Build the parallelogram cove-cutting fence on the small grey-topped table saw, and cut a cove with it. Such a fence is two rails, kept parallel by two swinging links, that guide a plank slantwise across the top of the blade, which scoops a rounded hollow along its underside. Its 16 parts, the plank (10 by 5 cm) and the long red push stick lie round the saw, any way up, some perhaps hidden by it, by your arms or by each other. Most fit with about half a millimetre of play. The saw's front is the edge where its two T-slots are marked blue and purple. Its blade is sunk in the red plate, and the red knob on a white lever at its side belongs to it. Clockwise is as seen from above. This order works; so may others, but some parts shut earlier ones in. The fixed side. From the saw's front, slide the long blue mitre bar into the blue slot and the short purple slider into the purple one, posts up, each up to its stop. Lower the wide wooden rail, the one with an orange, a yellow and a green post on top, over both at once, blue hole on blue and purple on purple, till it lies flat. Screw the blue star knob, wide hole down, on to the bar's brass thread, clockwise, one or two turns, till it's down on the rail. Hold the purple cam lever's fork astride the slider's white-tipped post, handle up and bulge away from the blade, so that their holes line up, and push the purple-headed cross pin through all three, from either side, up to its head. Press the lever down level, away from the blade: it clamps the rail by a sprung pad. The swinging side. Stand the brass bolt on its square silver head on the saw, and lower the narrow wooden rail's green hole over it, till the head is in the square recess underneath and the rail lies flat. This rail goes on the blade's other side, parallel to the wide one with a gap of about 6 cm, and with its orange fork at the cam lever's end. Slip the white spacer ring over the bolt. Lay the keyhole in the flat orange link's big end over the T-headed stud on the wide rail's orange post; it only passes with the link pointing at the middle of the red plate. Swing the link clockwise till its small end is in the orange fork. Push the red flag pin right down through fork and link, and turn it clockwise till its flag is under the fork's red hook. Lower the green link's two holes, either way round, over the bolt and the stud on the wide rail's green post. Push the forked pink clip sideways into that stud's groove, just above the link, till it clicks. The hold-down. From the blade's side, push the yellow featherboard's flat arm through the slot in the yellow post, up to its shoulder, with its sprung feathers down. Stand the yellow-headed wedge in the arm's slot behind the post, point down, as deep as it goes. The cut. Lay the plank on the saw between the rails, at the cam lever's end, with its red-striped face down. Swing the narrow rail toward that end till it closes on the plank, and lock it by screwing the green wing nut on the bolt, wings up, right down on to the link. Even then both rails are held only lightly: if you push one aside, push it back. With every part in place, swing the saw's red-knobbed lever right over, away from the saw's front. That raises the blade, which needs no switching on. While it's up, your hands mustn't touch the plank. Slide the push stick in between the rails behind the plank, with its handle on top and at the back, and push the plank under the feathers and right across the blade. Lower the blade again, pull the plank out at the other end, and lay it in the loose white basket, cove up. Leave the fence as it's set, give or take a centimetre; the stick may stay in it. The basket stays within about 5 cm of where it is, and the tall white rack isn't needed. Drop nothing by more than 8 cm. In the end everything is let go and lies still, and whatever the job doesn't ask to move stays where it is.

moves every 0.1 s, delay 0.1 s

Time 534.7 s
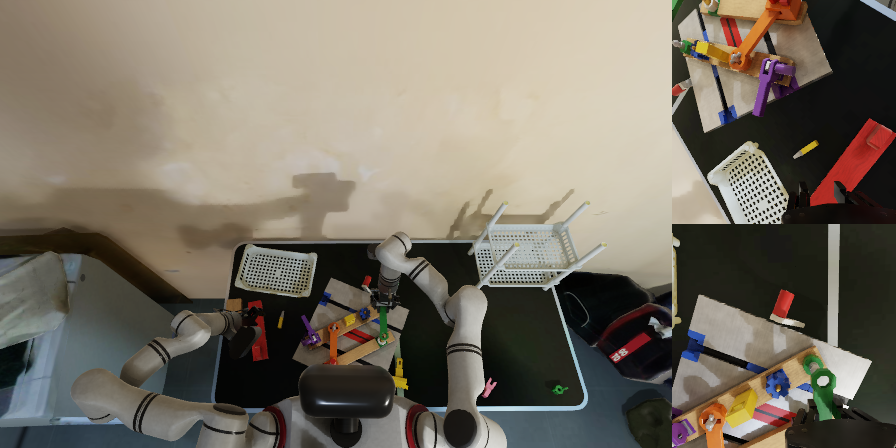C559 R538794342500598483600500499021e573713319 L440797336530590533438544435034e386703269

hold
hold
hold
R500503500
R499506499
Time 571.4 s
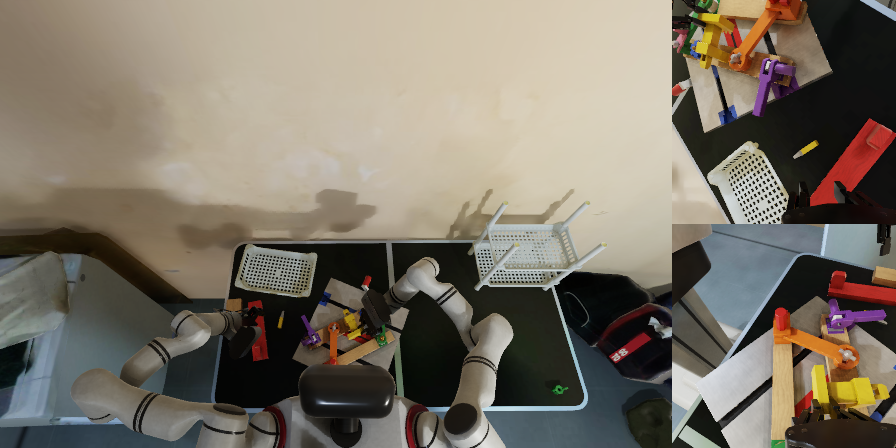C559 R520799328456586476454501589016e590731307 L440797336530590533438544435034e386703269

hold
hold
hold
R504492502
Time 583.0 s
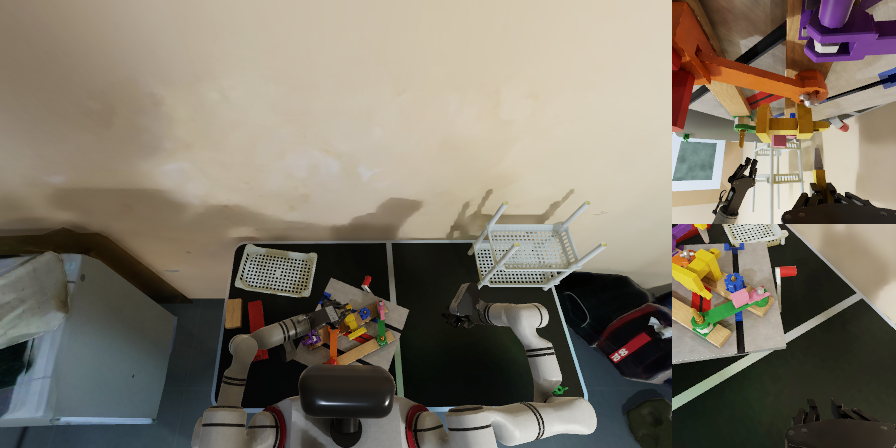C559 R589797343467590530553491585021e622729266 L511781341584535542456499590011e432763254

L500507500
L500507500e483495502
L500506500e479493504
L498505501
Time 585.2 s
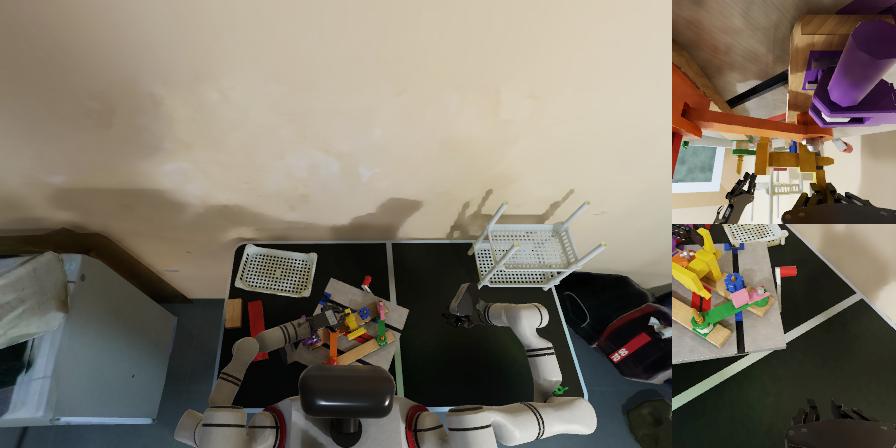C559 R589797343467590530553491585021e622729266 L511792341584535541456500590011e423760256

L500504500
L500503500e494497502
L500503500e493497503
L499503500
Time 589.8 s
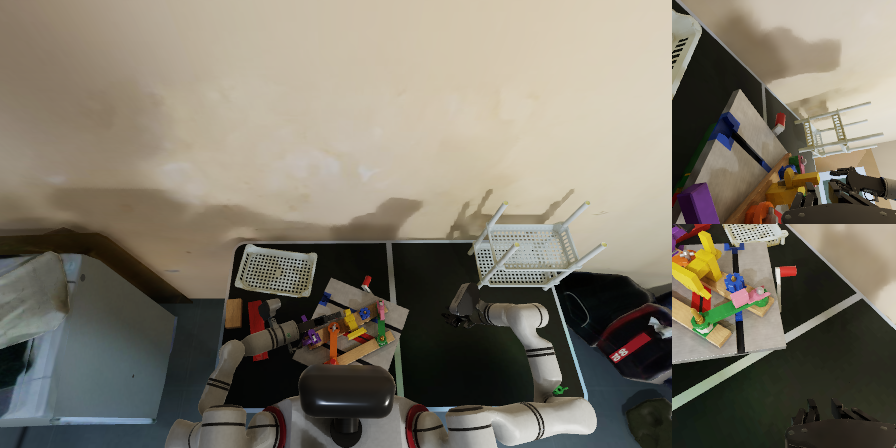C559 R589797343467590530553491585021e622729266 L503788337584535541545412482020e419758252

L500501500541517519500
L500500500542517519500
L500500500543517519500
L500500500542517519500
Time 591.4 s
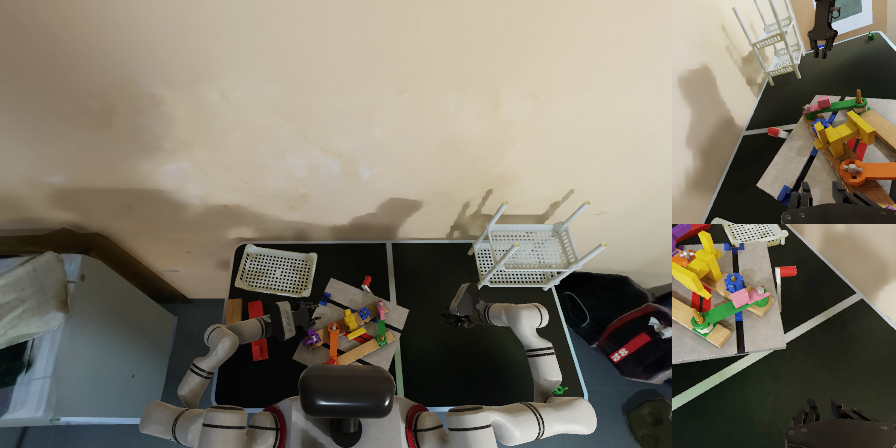C559 R589797343467590530553491585021e622729266 L485791340567563540516540410031e405748261

L466505508507509515508
L466505508507510514505
L465505508506509514507
L465506507505509513505
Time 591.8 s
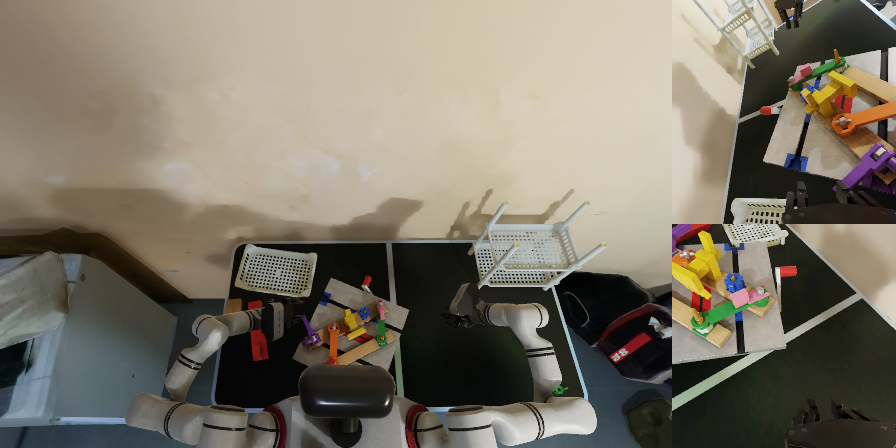C559 R589797343467590530553491585021e622729266 L472792343558572538494550414039e400741265

L465506508505510513508
L465506508505509512505
L466505508505510512507
L465506507504510512505
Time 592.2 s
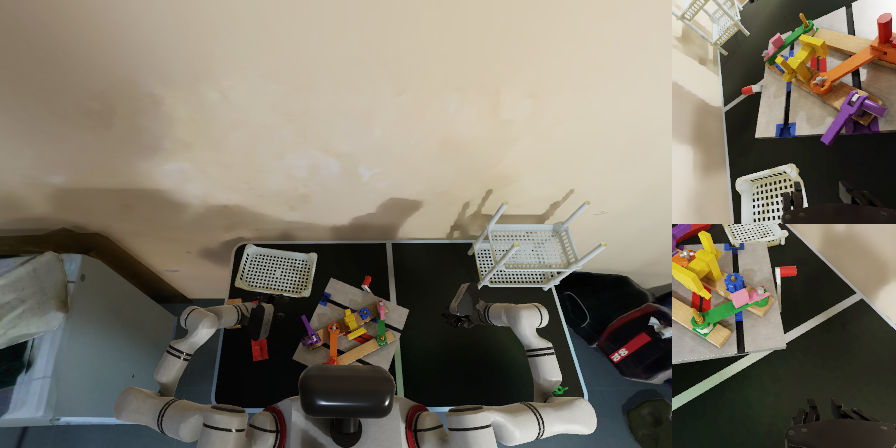C559 R588797343467590530553491585021e622729266 L458795345550579535472553420048e396735268

L466506508504510512508
L466507508503510512505
L467507508503511513507
L467508507503511513505e500494509
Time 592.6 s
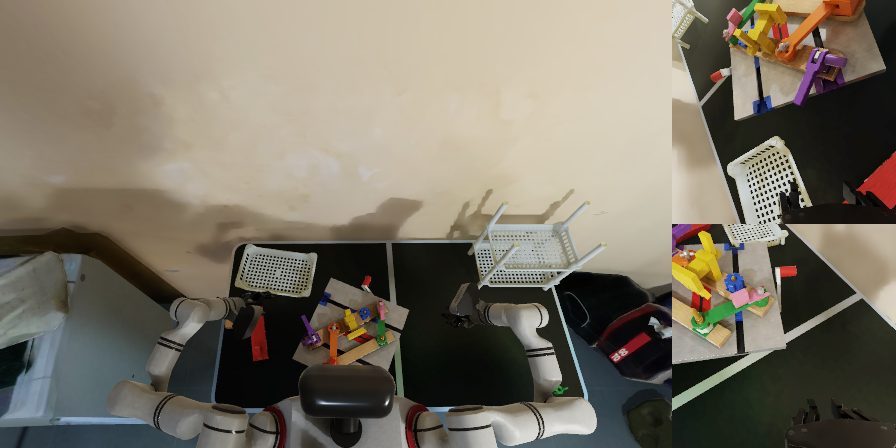C559 R588797343467590530553491585021e622729266 L444798348540585533451550429056e394730271

L466509507502512513506e501496509
L466509508502512512500
L469509508502512512500
L469510507501513513500
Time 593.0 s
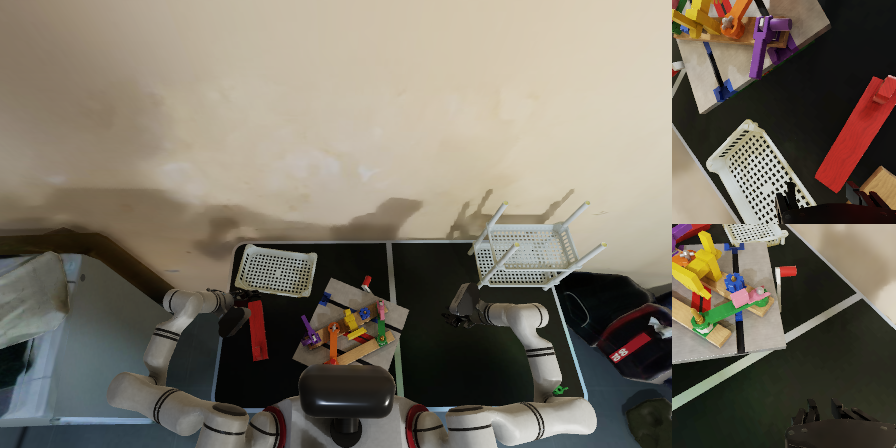C559 R588797343467590530553491585021e622729266 L430801351530591529430542442062e394727275

L471511506501514513500
L473511507501513513500
L476512506500513513500
L478511507499514512500
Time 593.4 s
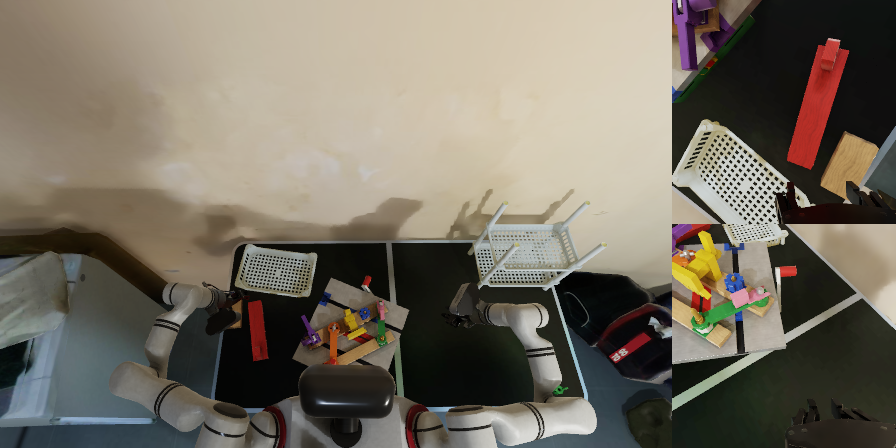C559 R588797343467590530553491585021e622729266 L419806353518595525413527458062e395725280

L482512506499514512500
L486512504499514511500
L494508502499509507500
L495508503499508507500
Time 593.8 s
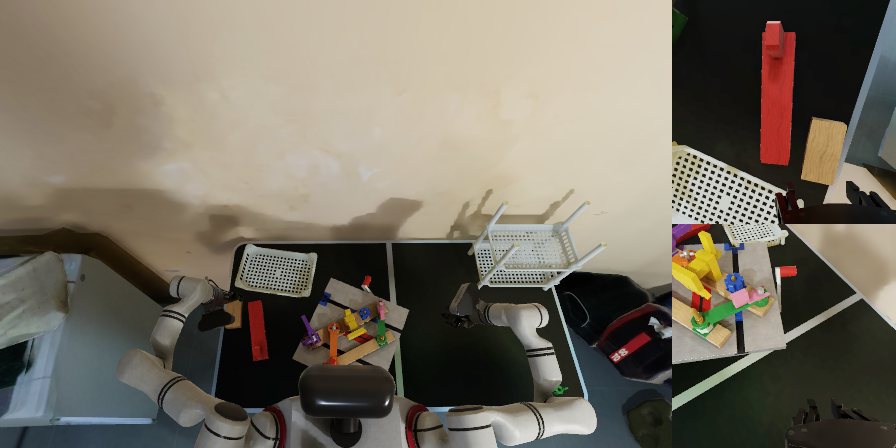C559 R588797343467590530553491585021e622729266 L412810354507597521404512476062e397724285

L496510502498510508500
L497509502498509507500
L499508502499505504500
L500508501
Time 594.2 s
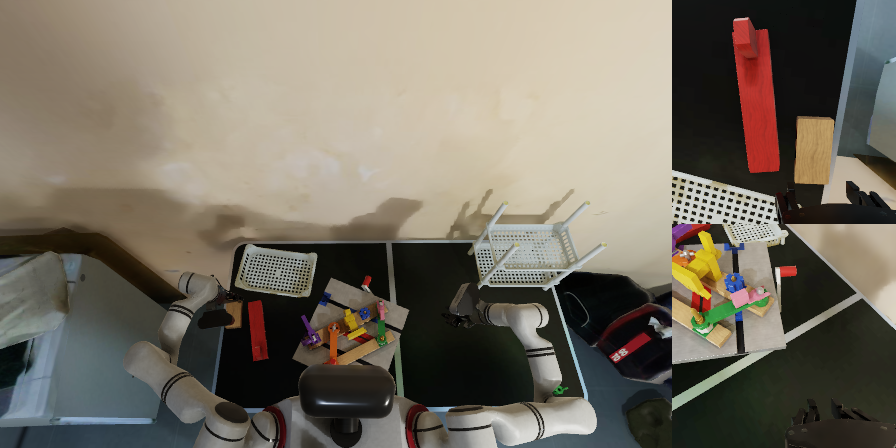C559 R588797343467590530553491585021e622729266 L410813355500598519401502487062e399724289

L500508500499502501500
L501507501
L501508501500501501500
L501506501
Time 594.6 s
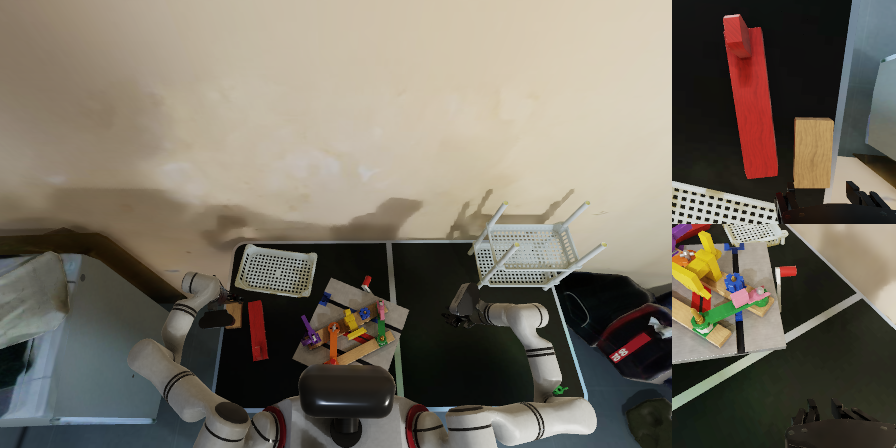C559 R588797343467590530553491585021e622729266 L410816356499598518401501489062e401725290

L500503500
hold
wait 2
L500509501
L500515502
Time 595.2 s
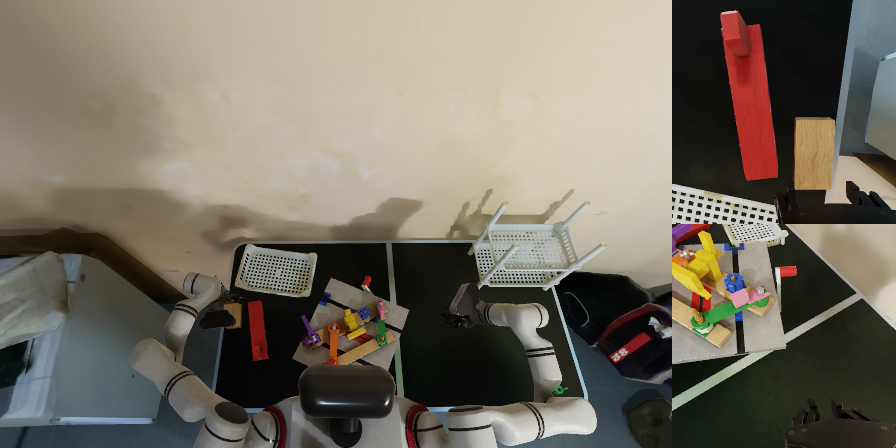C559 R588797343467590530553491585021e622729266 L410818356498598518401500489062e401726290

L501511501
L501509502
L500510502
L501510501
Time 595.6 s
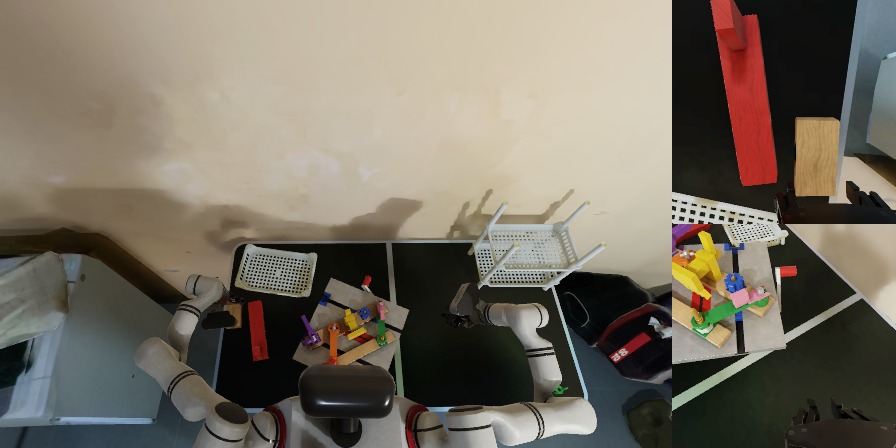C559 R588797343467590530553491585021e622729266 L410822356498598518401500489062e403728291

L501506501
L501506501
L500507501
L501507501
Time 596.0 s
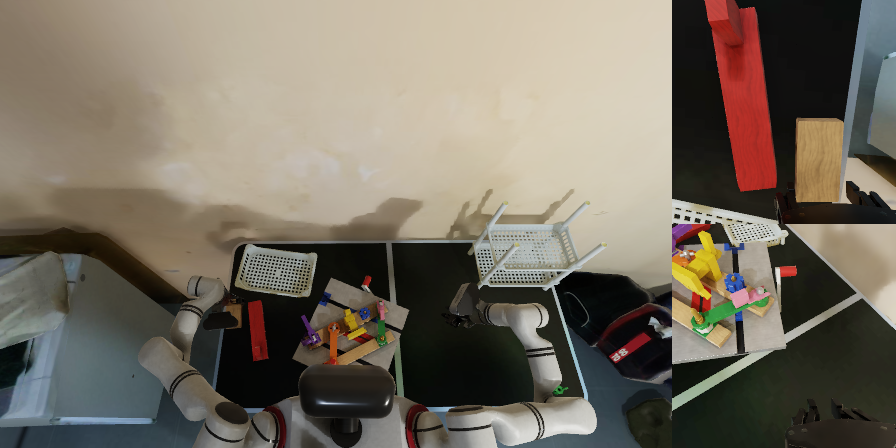C559 R588797343467590530553491585021e622729266 L410825357498598518401500489062e404730291

L501507502
L501505501
L500502500500501500460
L500501500500501500460
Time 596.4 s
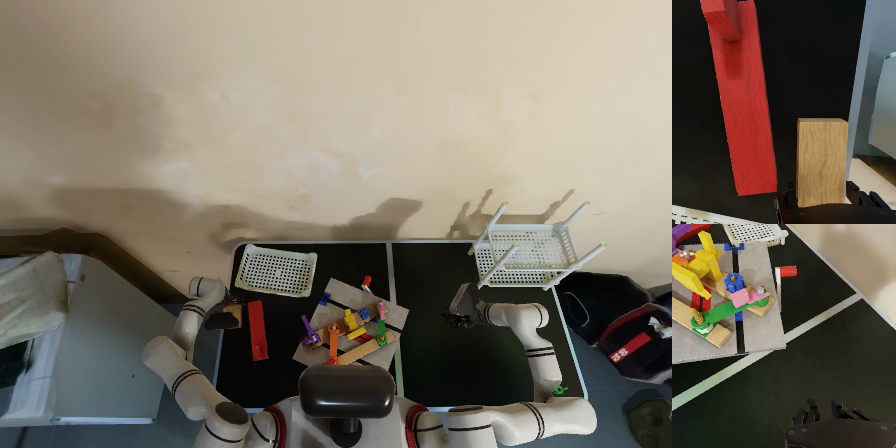C559 R588797343467590530553491585021e622729266 L410827357498598518401500490057e405731292

L500501500499500500460
L500501500499500500460
L500501499500500500460
hold
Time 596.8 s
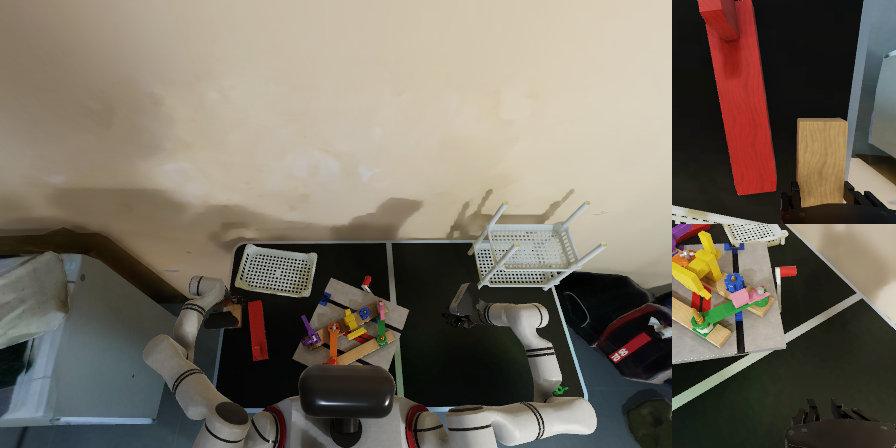C559 R588797343467590530553491585021e622729266 L410827358498598518400500490052e406731292

hold
hold
hold
L500494499
L500487499
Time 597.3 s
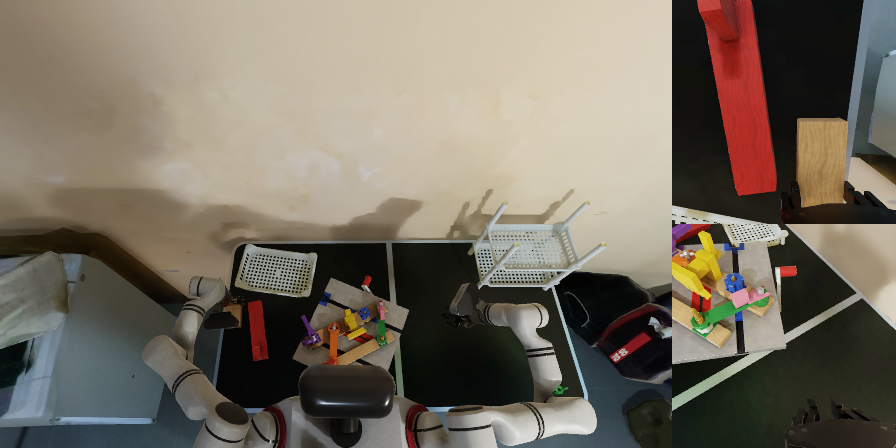C559 R588797343467590530553491585021e622729266 L410827357498598518400500491052e405730292

L500483500
L500484500
L499491500500520504490
L499497500499539507490
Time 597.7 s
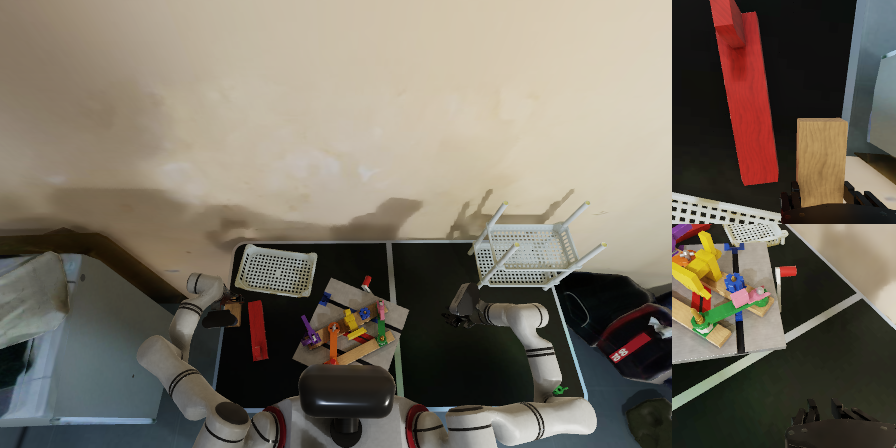C559 R588797343467590530553491585021e622729266 L410822357498598518400499497052e404728292

L499499500499545508490
L500498502500545508490
L499499501500545508490
L501499501500546508490
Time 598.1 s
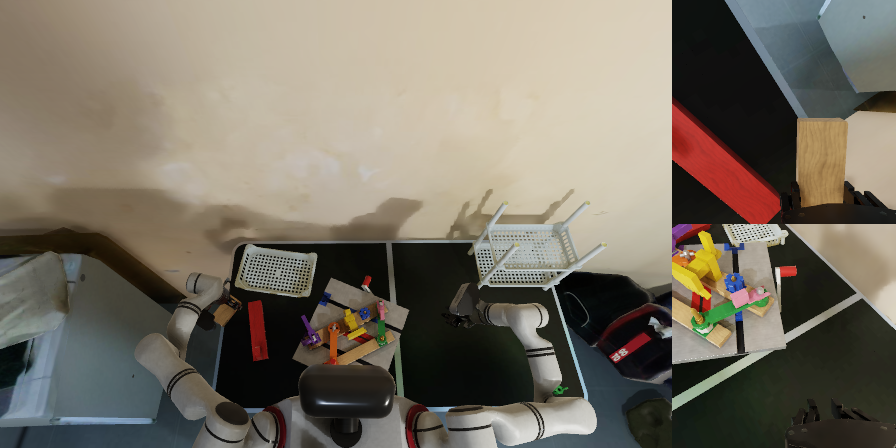C559 R588797343467590530553491585021e622729266 L410821357498599517420488559052e403726292

L500499501500546508490
L500499501500546508490
L500499502500545508490
L501499501500545508490
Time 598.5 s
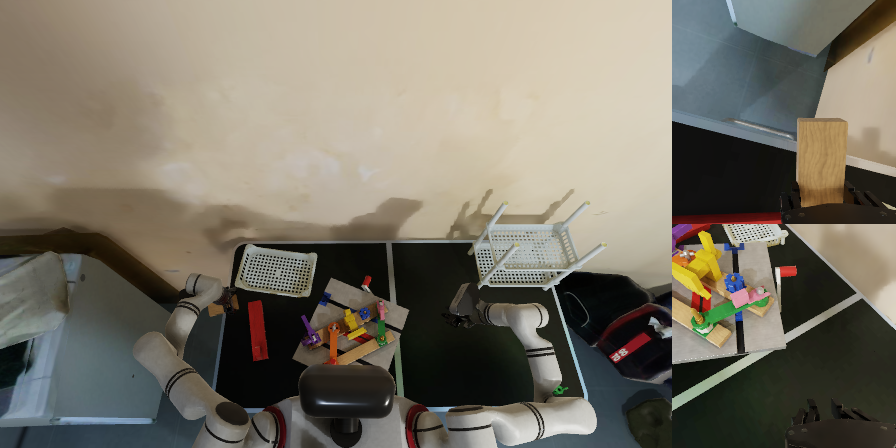C559 R588797343467590530553491585021e622729266 L409822357498598517479483596052e402724292

L501498501499545508490
L500498501499546508490e501501500
L501495501499533506490e501500501
L502494497498519504490
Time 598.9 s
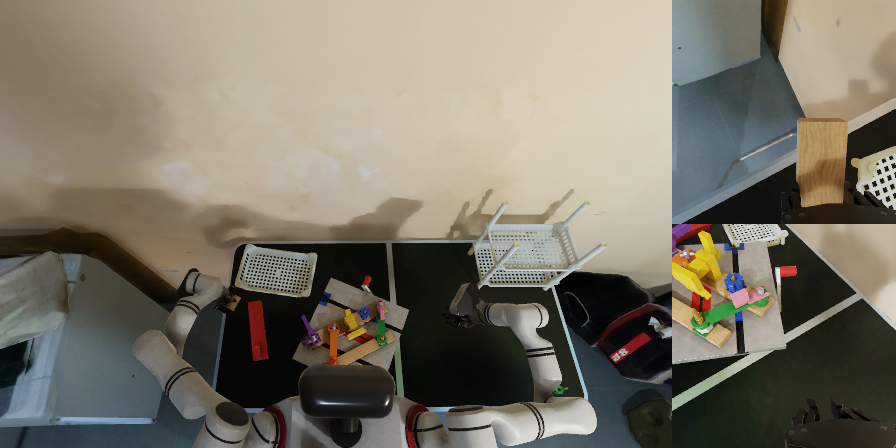C559 R588797343467590530553491585021e622729266 L410821357498598517544485589052e402723293

L506490494498517504490
L508487494498518504490
L510486490497518504490
L512484489497518504490
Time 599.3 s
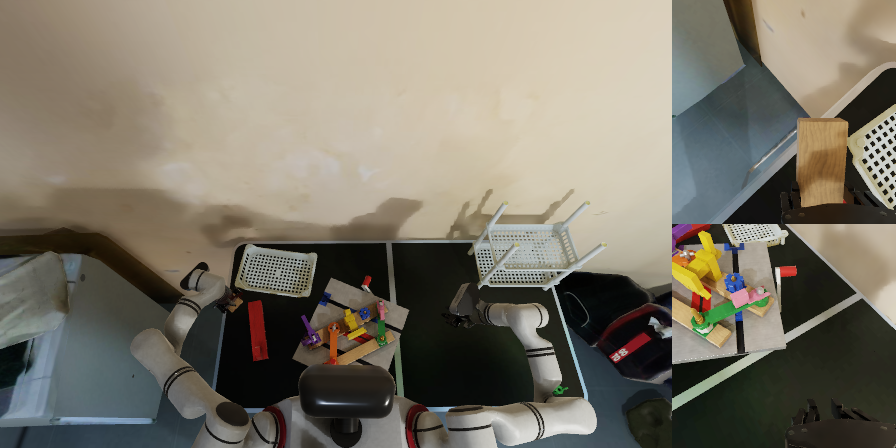C559 R588797343467590530553491585021e622729266 L412817355497599514567491574052e401720293

L516483486497518504490
L517483485497518504490
L519483483497518504490
L520482482497518503490
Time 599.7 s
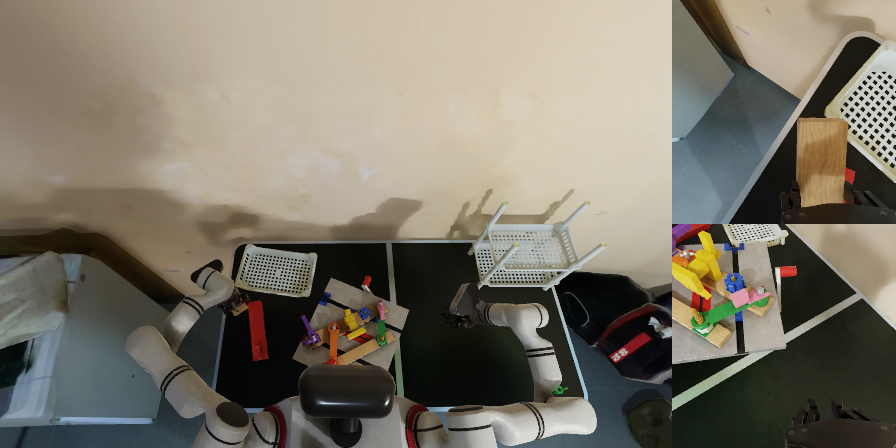C559 R588797343467590530553491585021e622729266 L419811349495599511584498555052e400716294

L521482480497518503490
L521482480497517503490
L522483480497517503490
L522484480498517503490
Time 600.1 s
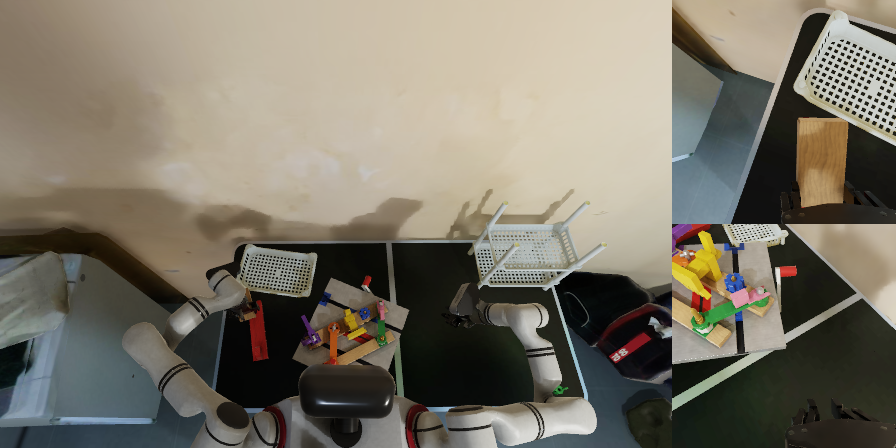C559 R588797343467590530553491585021e622729266 L429804341493599508595504532052e400712295

L522485479497516503490
L522486479497516502490
L523486480497516502490e508498509
L523487479497516502490
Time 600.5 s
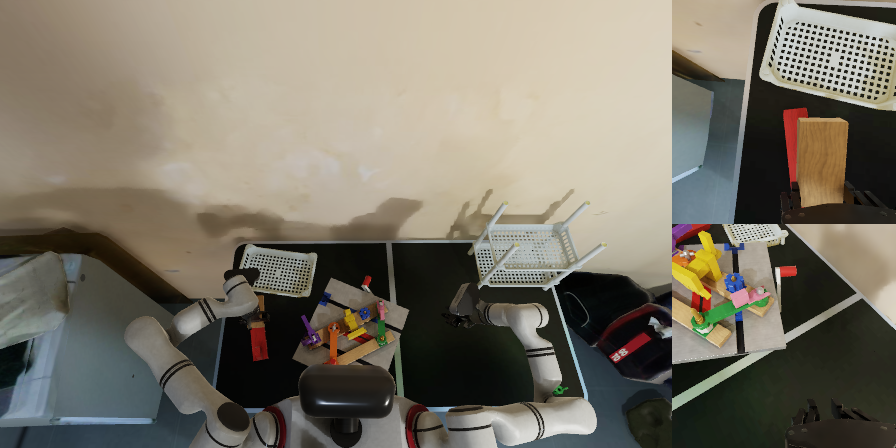C559 R588797343467590530553491585021e622729266 L438798333492600506599508509052e402709298

L525488479497516502490
L525489478496517502490
L526490477496517502490
L526490477496517502490
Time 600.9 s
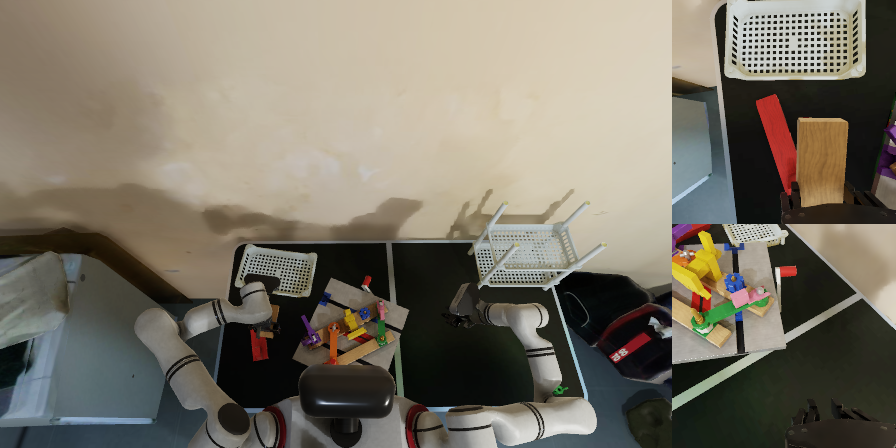C559 R588797343467590530553491585021e622729266 L448793325490599503598510486052e407708303

L526492477496518501490
L525493478496519501490
L524496478496519501490
L524497479496519502490
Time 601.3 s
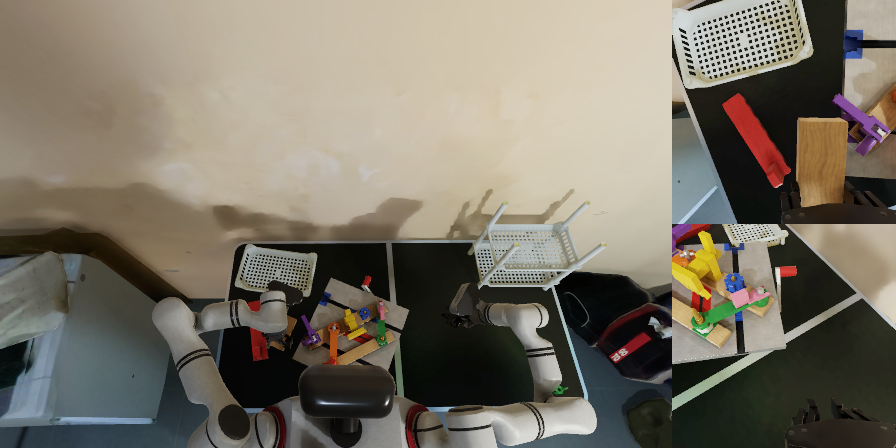C559 R588797343467590530553491585021e622729266 L458790316489599500592510461052e416707309

L522500480495519502490
L521501481495520501490
L517504483495519501490
L516507485495519501490
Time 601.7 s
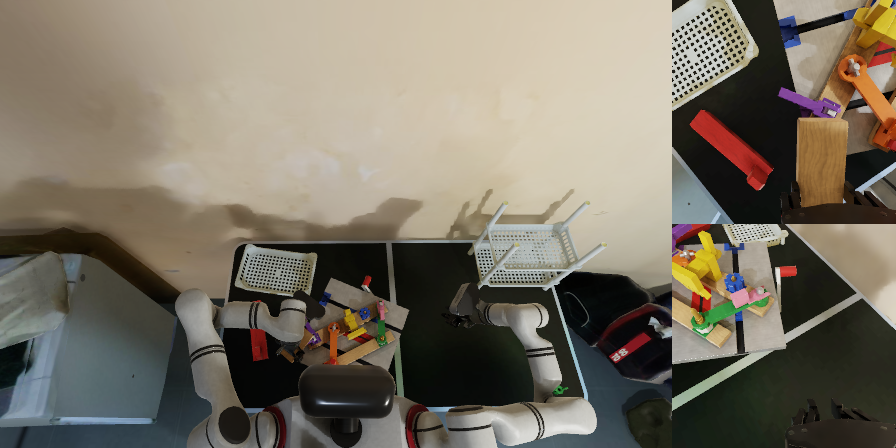C559 R588797343467590530553491585021e622729266 L467790309487599497577508437052e426709314

L513510487495518501490e518514503
L511512489495518500490e515515502
L507514493495516500490
L504514496496514500490
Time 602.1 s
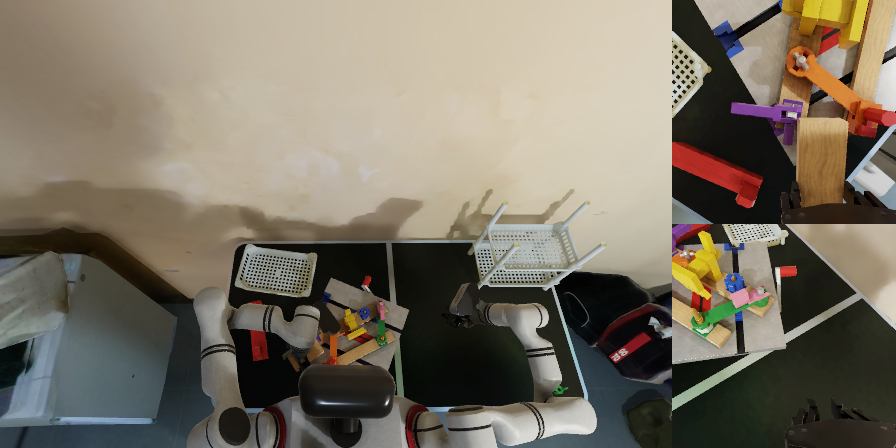C559 R588797343467590530553491585021e622729266 L472795304485599493557503418052e433713316

L503513497497511500490
L502507497498505500490
L501506499
L500507500
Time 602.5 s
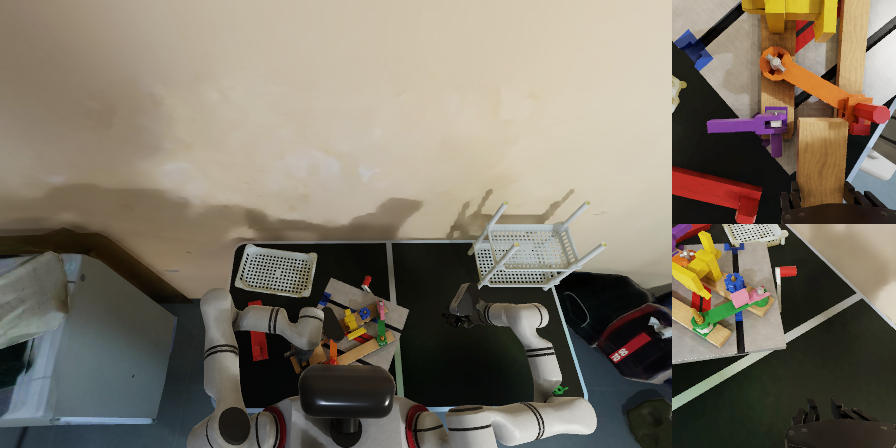C559 R588797343467590530553491585021e622729266 L473799303484598492547500412052e434716316

L500507499500501500490
L500507499
L500507499
L500507499
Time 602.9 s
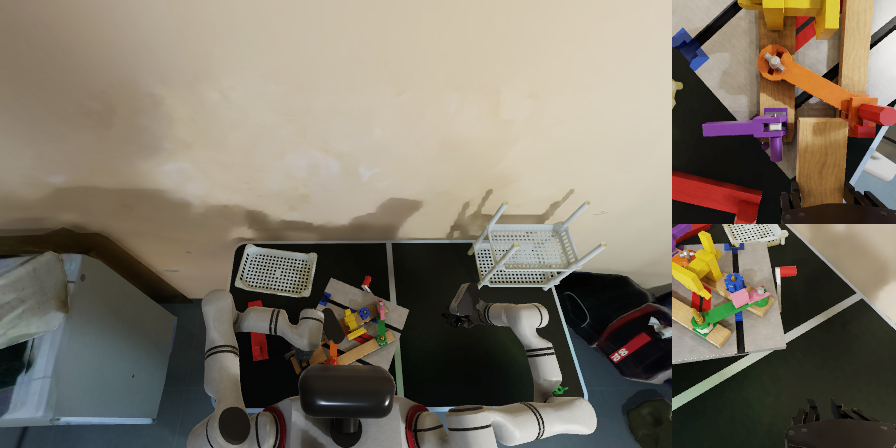C559 R588797343467590530553491585021e622729266 L473801303484598492546501411052e435717315

L501504500
hold
hold
hold
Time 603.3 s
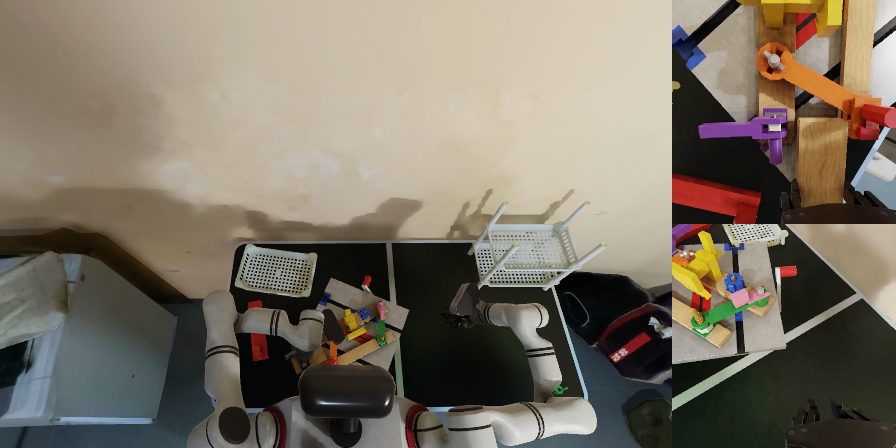C559 R588797343467590530553491585021e622729266 L473803303484598492546500411052e435718315

L500503500
L501506500
L500506500
L500506499
L500506499
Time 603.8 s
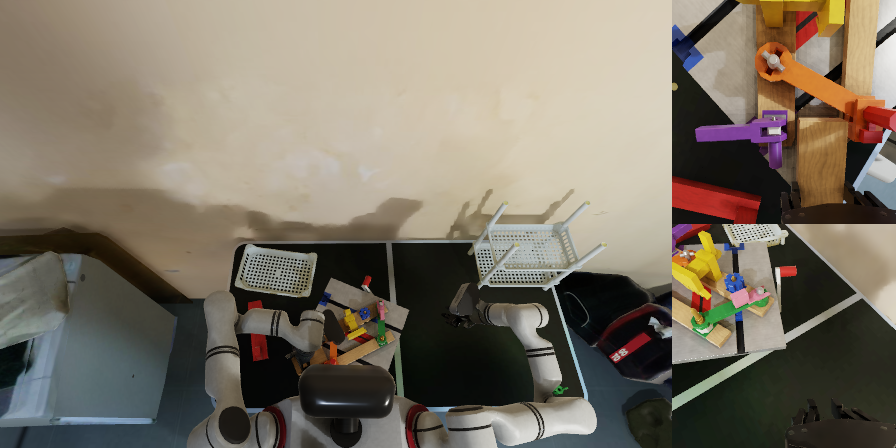C559 R588797343467590530553491585021e622729266 L474805303484598492546500411052e435719315

L500505499
L501505501
L502506501
L504504502
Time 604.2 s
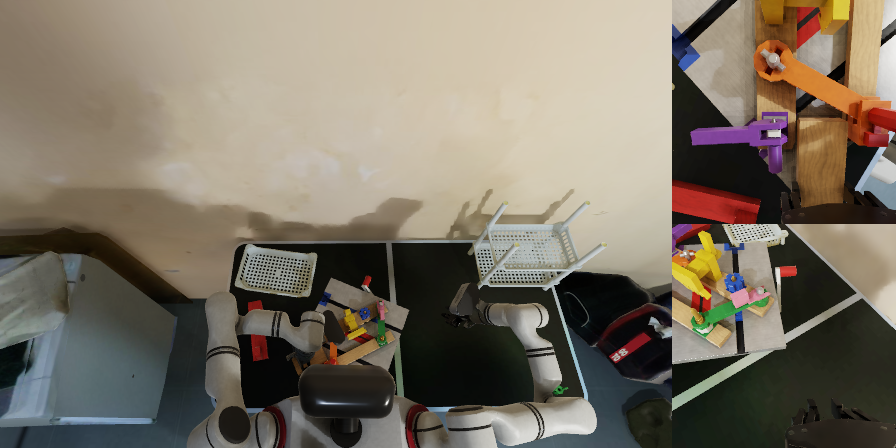C559 R588797343467590530553491585021e622729266 L474806303484598492546500411052e435720315

L506502502
L507500503
L507500503
L508500504
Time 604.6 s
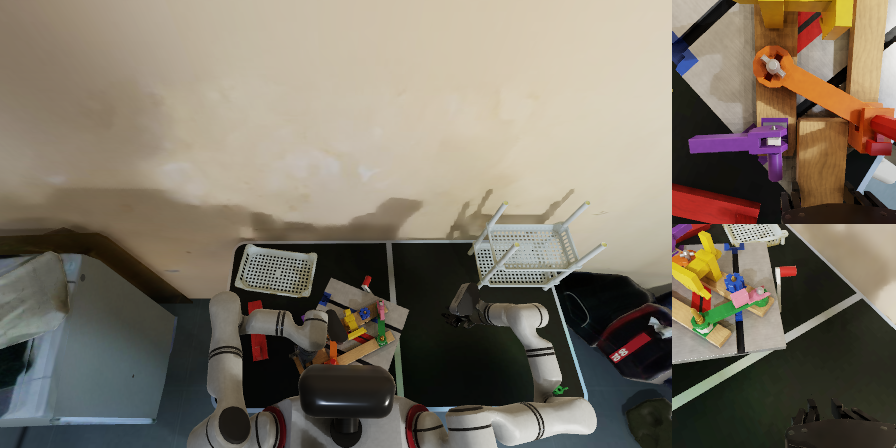C559 R588797343467590530553491585021e622729266 L475807304483598492546500411052e437721315

L508500504
L500500500
L500500500
hold
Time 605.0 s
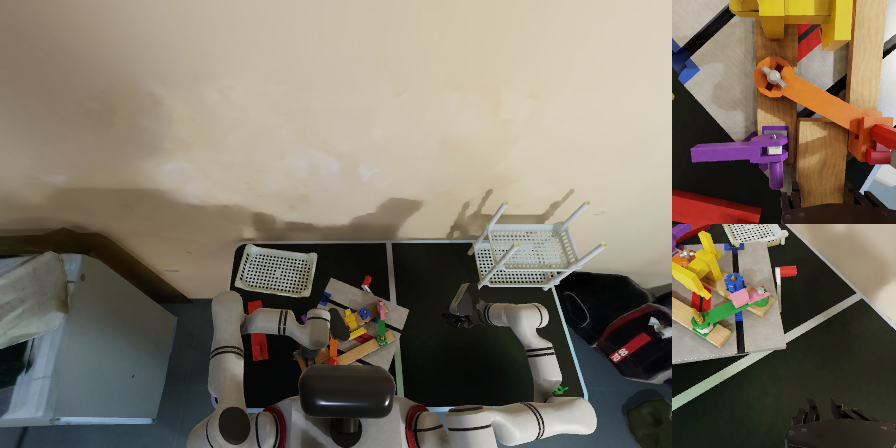C559 R588797343467590530553491585021e622729266 L477807305484598492546500411052e438721315

hold
hold
hold
L503500502
L505500503
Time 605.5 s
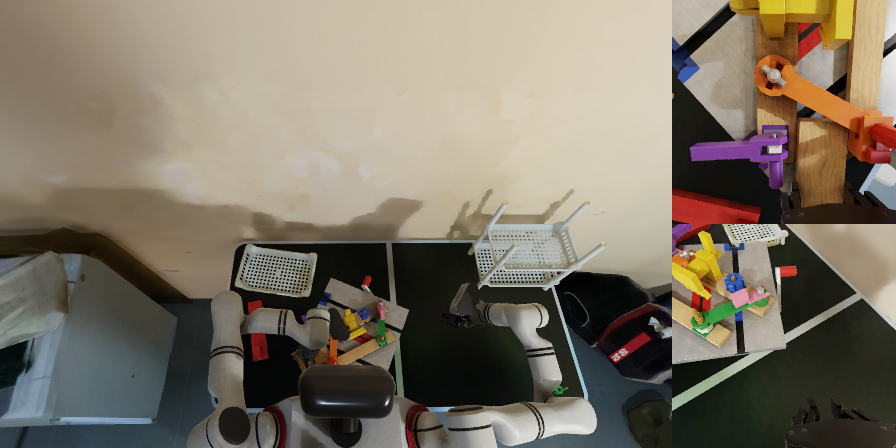C559 R588797343467590530553491585021e622729266 L477807305484598492546500411052e438721315

L506500503
L507500503
L507500503
L507500503
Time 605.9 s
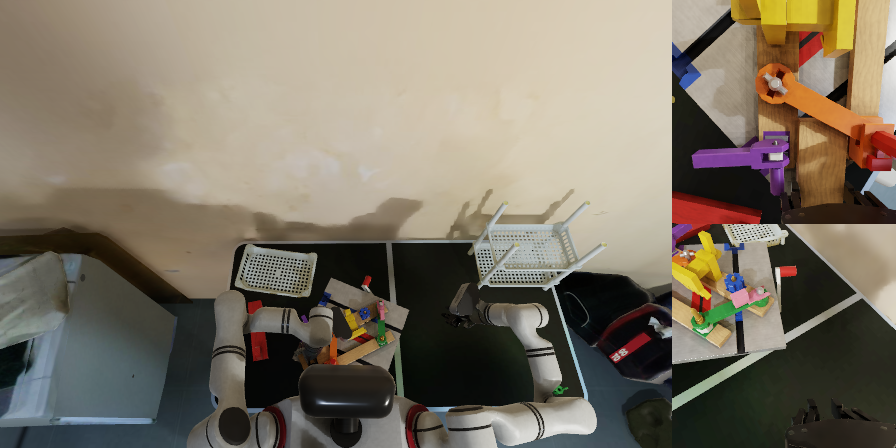C559 R588797343467590530553491585021e622729266 L479807306483598492546500411052e440720316

L507500503
L508500503
L507500503
L507500503
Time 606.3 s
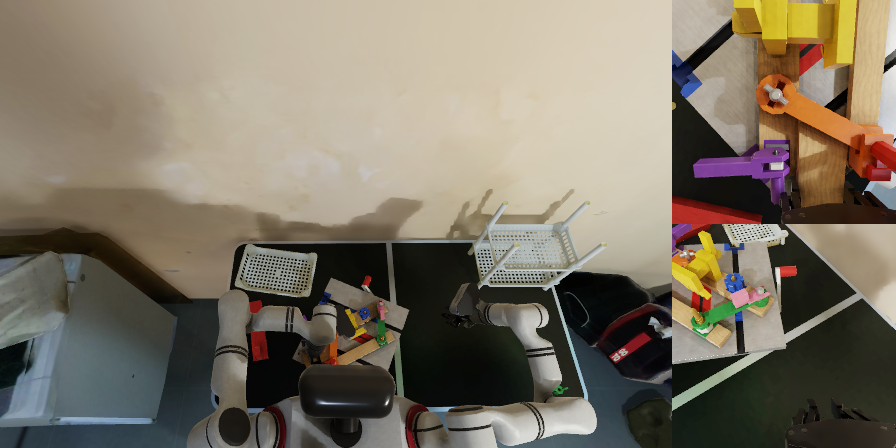C559 R588797343467590530553491585021e622729266 L481807307483598492546500411052e442720316

L508500503
L508500503
L505500502
L502500500
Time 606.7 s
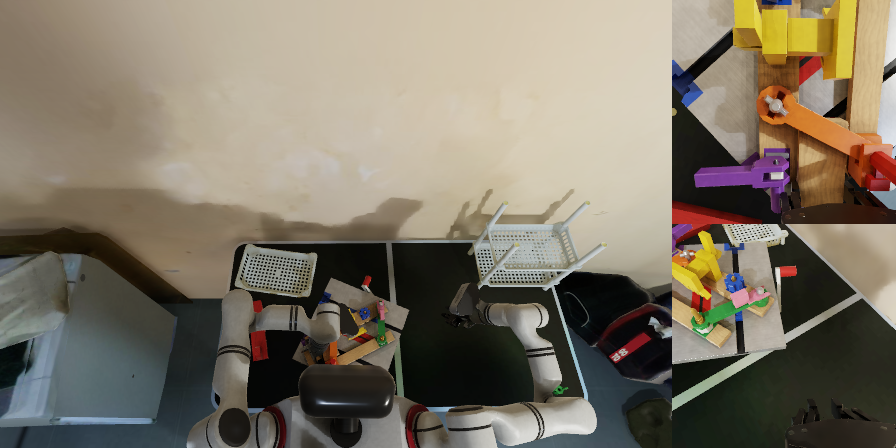C559 R588797343467590530553491585021e622729266 L483807309483598492546500411052e444720316

hold
hold
L501500500500500500514
L501500500500500500508
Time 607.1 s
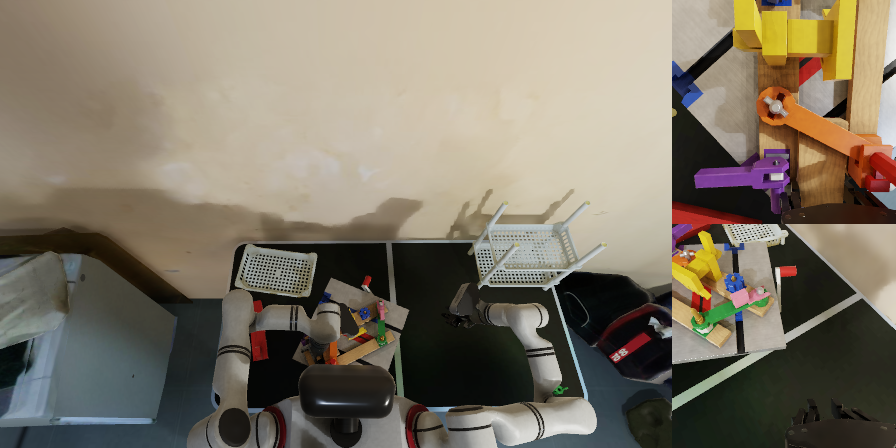C559 R588797343467590530553491585021e622729266 L483807309483598492546500411052e444720316

L501500500500500500507
hold
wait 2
L502489501
L503478501
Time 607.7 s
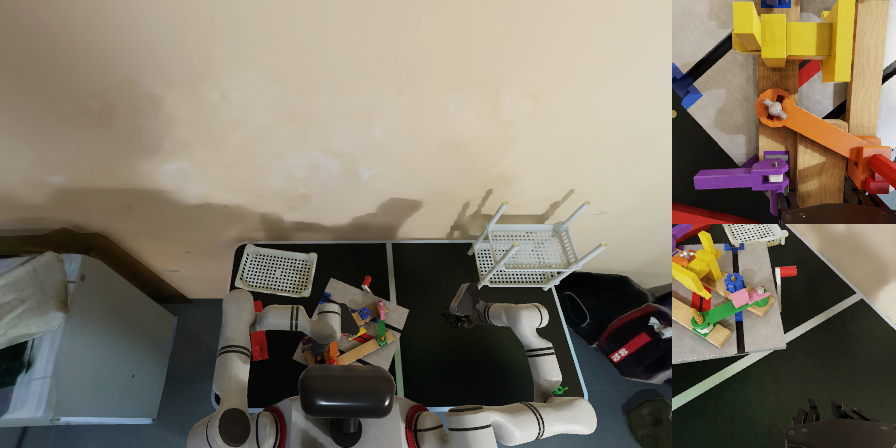C559 R588797343467590530553491585021e622729266 L484807309483598492546500411059e445720316

L503474503
L502476502
L502486502
L500496501
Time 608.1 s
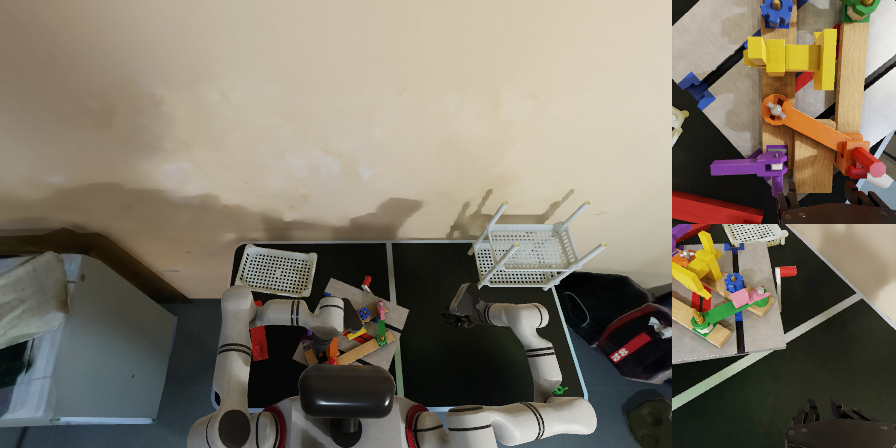C559 R588797343467590530553491585021e622729266 L485798309484598492546500411059e446715318

hold
hold
R492499497498496495500 L497489500500503497500
R485499495496491490500 L495479501500506494500
R476498494496489489492 L483480503500509491500
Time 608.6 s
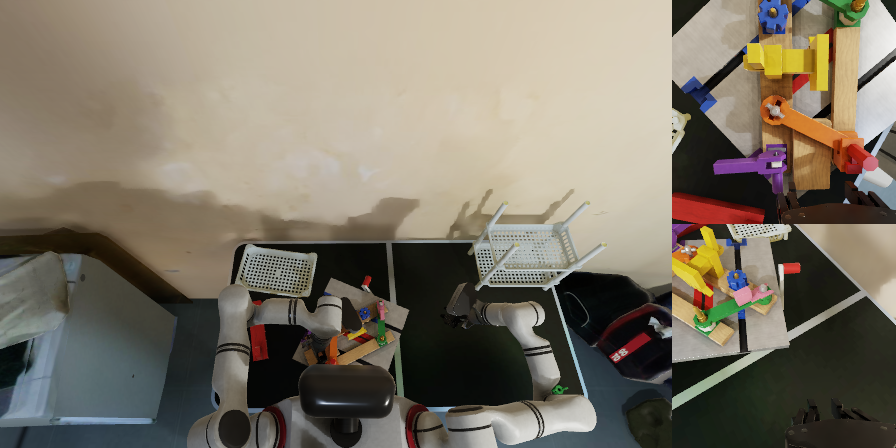C559 R586797342470592526550491586021e622728269 L485795309486599493543499410059e443713317

R472498493496491490492 L472485505500512489500
R468499491496492492490 L465493506501510490500
R467499491496492493494 L465498506501508490500
R467501491496492493495 L464502505501507491500
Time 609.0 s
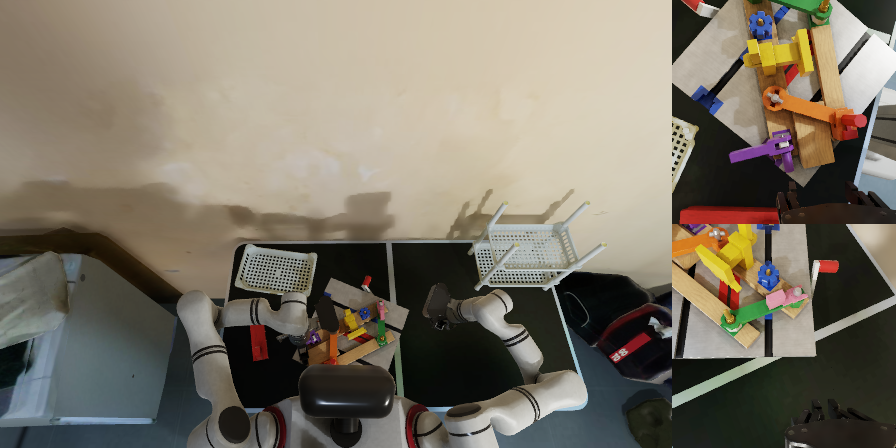C559 R575797338480596518538491592010e619726280 L475790311500600495526495404059e423711312

R467502492497492493500 L464504505502506492500
R467503492497492494493 L464506505502506493500
R467505491496492494495 L464507505502506493500
R468509491495491493500 L464508505502507493500e463506455
